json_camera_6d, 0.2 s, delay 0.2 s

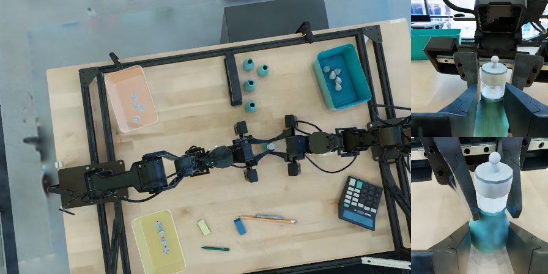R 206 31 984, -88 7 47, -5 -100 6, 28. L 196 31 952, 97 -20 12, 21 98 -4, 22. Camera 1009, 0 -6 -100
{"right": {"position": [0.206, 0.031, 0.984], "rotation": [-0.473, -0.027, -0.881, -0.046, -0.997, 0.055], "gripper": 0.028}, "left": {"position": [0.196, 0.031, 0.952], "rotation": [0.113, -0.068, -0.991, 0.209, 0.977, -0.043], "gripper": 0.022}}

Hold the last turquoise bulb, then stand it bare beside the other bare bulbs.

{"right": {"position": [0.205, 0.031, 0.982], "rotation": [-0.467, -0.028, -0.884, -0.046, -0.997, 0.056], "gripper": 0.015}, "left": {"position": [0.196, 0.030, 0.946], "rotation": [0.111, -0.067, -0.991, 0.209, 0.977, -0.043], "gripper": 0.037}}
